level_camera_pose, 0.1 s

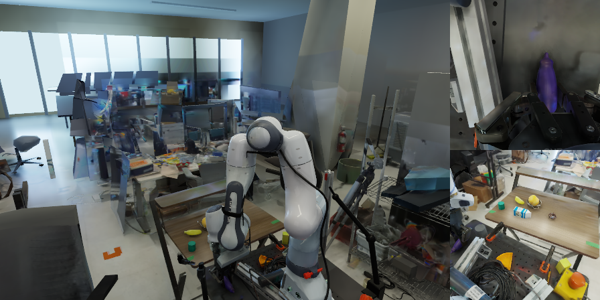R 7 903 932, 13 98 -13, -83 4 -56, 33. Camera 920, 0 31 95, 100 0 0
R502726483513598487417504444033

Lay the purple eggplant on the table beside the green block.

R501726484514598489417506445000
